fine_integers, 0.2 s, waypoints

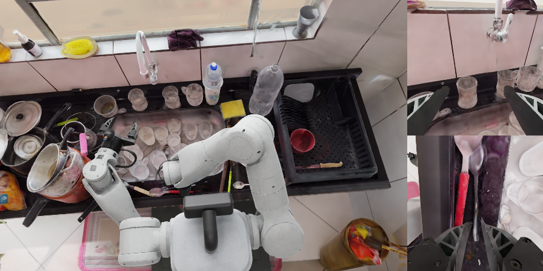R 211 84 29, 0 0 -100, 100 7 0, 19. L 463 296 195, 93 -27 -26, -28 -96 -1, 82. Camera -7 5 1182, 35 -1 -94, -8 -100 -1
21054,8406,2875,21344,23002,-40,1950,46335,29632,19517,23393,-3391,18029,8220

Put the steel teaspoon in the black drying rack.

21048,8403,1391,21340,23003,-38,0,46335,29632,19517,23393,-3391,18029,8220
